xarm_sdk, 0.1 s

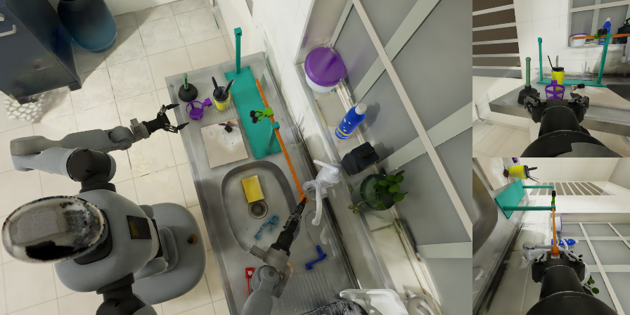R 618 -58 311, 70 71 0, 0 0 100, 26. L 302 502 62, 97 19 -15, 19 -98 1, 101. Camera 347 -166 1444, 8 28 -96, 96 -29 0
right.set_servo_cartesian([617.5, -57.6, 311.0, 89.9, 0.2, 135.6])
right.set_gripper_position(217)
left.set_servo_cartesian([302.5, 502.3, 62.1, 176.8, -81.5, 14.2])
left.set_gripper_position(845)

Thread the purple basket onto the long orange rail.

right.set_servo_cartesian([617.5, -57.7, 310.8, 89.9, 0.2, 135.6])
right.set_gripper_position(0)
left.set_servo_cartesian([302.5, 503.0, 62.0, 176.8, -81.5, 14.4])
left.set_gripper_position(849)
